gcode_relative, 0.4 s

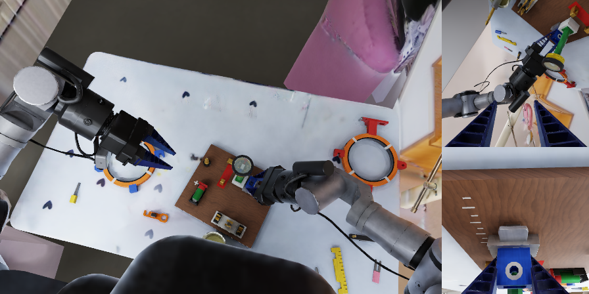R 378 -56 40, 13 48 -87, -96 27 0, 34. L 319 148 306, -16 -80 -58, 87 17 -47, 46. Camera 140 -12 915, 36 8 -93, 23 -97 0

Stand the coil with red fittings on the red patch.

T1 G91 G1 X-3.2 Y-11.3 Z20.5 A-0.2 B0.0 C0.1 S46.4
T2 G91 G1 X6.6 Y8.1 Z0.0 A0.6 B-13.1 C-4.8 S46.0
